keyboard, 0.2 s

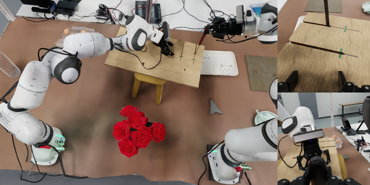R 384 764 758, -92 33 22, 26 8 96, 32. L 225 939 763, 74 67 0, 0 0 -100, 71. Camera 1196, 2 90 44, 100 -2 0

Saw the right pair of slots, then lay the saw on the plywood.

R> f12 w1 k1 x32 L> x1
